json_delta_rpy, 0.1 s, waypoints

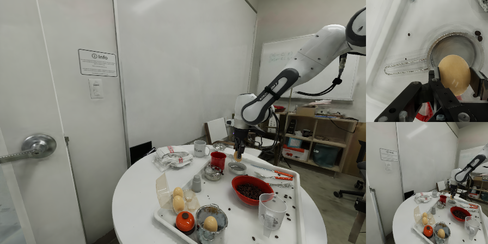R 659 -171 95, 1 -1 -100, -54 84 -1, 43. Camera 411 615 480, 62 -74 -25, -76 -64 2

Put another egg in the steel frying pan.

{"arm": {"position": {"x": -3.9, "y": 3.2, "z": 2.1}, "rotation": {"roll": 0.5, "pitch": 0.7, "yaw": 0.0}, "grip": 0.03}}
